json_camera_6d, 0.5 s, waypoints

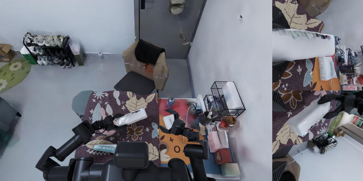R 171 186 1120, -66 -27 70, 33 -94 -5, 106. L -88 233 1245, 75 -7 66, 36 88 -32, 67. Camera 1321, -1 -55 -83
{"right": {"position": [0.171, 0.186, 1.120], "rotation": [-0.674, -0.201, -0.711, 0.333, -0.942, -0.049], "gripper": 0.106}, "left": {"position": [-0.088, 0.233, 1.245], "rotation": [0.556, -0.478, -0.680, 0.362, 0.876, -0.320], "gripper": 0.067}}

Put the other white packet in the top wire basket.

{"right": {"position": [0.111, 0.203, 1.113], "rotation": [-0.674, -0.227, -0.703, 0.209, -0.971, 0.112], "gripper": 0.106}, "left": {"position": [-0.053, 0.227, 1.230], "rotation": [0.553, -0.294, -0.779, 0.115, 0.954, -0.278], "gripper": 0.044}}
